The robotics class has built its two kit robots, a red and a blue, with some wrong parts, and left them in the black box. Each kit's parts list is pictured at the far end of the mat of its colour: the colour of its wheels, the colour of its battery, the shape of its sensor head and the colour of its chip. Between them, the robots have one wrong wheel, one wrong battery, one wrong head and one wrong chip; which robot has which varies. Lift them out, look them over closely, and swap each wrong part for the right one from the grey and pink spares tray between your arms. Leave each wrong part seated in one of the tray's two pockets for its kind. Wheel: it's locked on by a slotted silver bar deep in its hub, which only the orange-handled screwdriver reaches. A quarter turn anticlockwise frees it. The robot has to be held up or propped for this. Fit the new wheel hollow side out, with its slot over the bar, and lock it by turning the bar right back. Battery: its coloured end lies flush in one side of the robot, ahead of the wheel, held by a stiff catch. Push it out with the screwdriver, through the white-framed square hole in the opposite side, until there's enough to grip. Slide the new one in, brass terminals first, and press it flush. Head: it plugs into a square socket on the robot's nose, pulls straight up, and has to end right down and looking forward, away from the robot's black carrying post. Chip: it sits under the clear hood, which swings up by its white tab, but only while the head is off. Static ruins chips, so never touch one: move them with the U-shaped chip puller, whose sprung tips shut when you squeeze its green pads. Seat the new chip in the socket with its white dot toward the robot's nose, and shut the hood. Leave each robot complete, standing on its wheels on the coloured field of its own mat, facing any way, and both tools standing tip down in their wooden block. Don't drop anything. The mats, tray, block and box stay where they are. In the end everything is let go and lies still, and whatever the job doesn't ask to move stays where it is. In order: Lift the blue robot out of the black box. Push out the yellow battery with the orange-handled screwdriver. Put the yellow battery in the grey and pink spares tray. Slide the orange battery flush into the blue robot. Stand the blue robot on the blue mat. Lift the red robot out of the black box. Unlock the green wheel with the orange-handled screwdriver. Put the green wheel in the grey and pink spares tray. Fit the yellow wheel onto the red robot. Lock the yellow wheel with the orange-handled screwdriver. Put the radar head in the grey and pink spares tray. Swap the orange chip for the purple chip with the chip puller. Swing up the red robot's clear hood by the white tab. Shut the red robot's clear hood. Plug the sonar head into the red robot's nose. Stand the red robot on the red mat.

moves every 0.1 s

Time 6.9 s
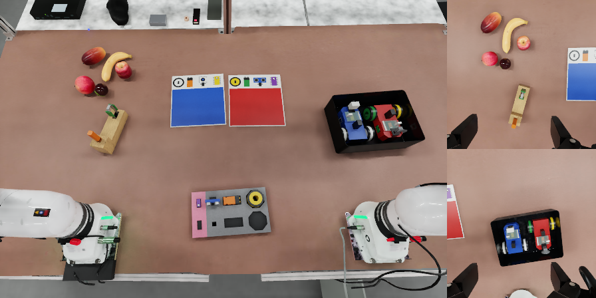C569 R655612394500600491600499492090e646565285 L386608399496600503600504503089e382564280

R499509497500500500460 L499508494500496500460
R498518493499499500460 L497516489500493499460
R495539486499498500460 L494534476500484498460
R492555479499497500469 L491547463500477497470
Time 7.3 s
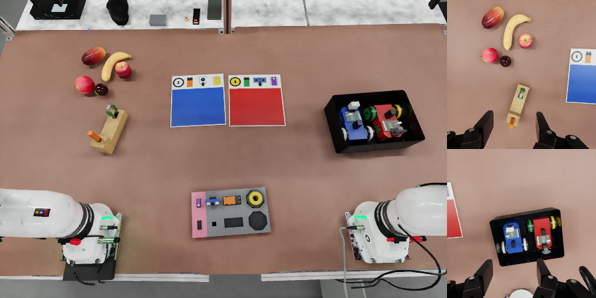C569 R654618394500599489600499492054e645565285 L386614397496600502599504512052e382563278

R489571469498496500484 L489560448500470495486
R487580460498495500493 L488568438500466494493
R486583454499494500500 L487573432500464494500
R487584452499494500500 L487575430500463494500
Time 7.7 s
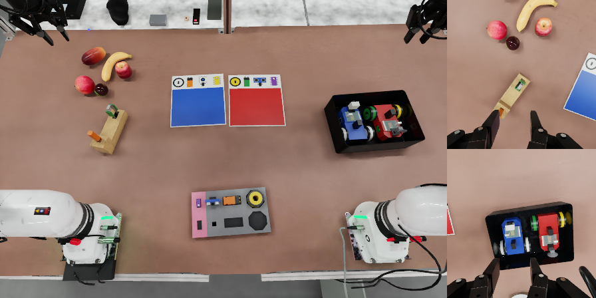C569 R651642388500599484600499495042e645564280 L382634384499600498590502543041e381562265

R487583452500494500500 L488575431500462494500
R488583453500493500500 L489574433501462494500
R488582454500493500500 L490574435500462494500
R488582455500493500500 L490573436500462495500
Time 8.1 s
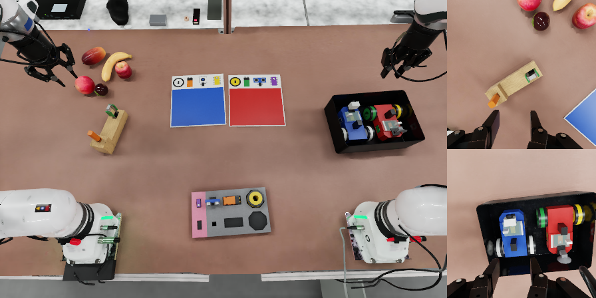C569 R648669376500598481600500499042e644563276 L378658366504600496568500573041e382563251

R488578458500493500500 L490571438499463495500
R489575460500493500500 L490569440499463496500
R490565467500494500500 L491560448500467496500
R492558473500495500500 L493552455500471497500
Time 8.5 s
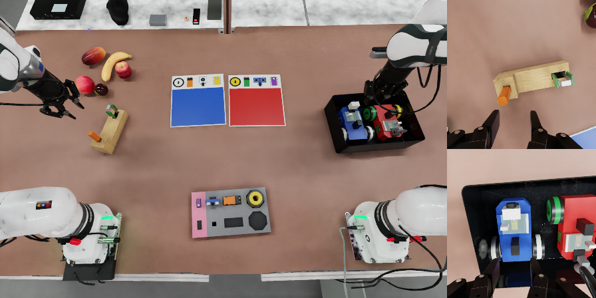C569 R645690366501598480600500502042e644563276 L375678351509599494542501591041e384564245

R494548481500495500500 L496541466501478498500
R496541487500496500500 L498534476501483498500
R497533491500496500500 L501525486502489499500
R498527494501497500500 L502520493502493499500
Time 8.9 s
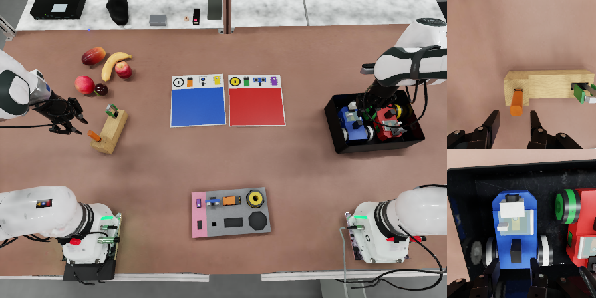C569 R643704361501598478600500504042e644564281 L373692342511599495525502597041e385564243

R499517497501497500500 L502512497502496499500
R499509498501497500500 L502506500501497499500
R499503499501497500500 L502502501501497499500
R499501500502497500500 L502501502
